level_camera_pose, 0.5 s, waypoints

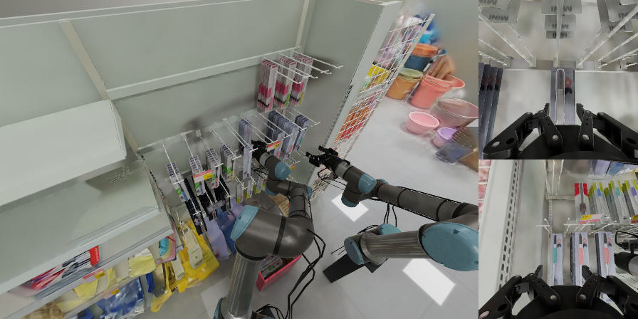R 395 727 724, -49 18 85, -86 0 -50, 87. L 39 747 801, -54 17 82, -83 0 -55, 64. Camera 1690, 0 74 67, 100 0 0
R599682431451518585414500450087 L510687450446517582417500445064

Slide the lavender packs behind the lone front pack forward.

R599682431451518585414500450088 L509687451447517583416500446020
